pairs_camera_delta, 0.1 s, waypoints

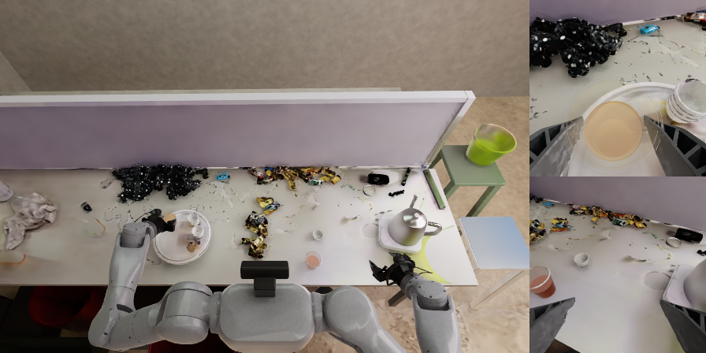R 427 300 1157, -26 -28 92, 94 -30 17, 82. L -415 187 1366, 20 -15 97, 96 20 -17, 59. Camera 1333, -2 -57 -82

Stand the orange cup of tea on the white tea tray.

L: position x=+0 y=-2 z=+3 rotation rx=+0.1 ry=-0.3 rz=-0.2 grip=-2
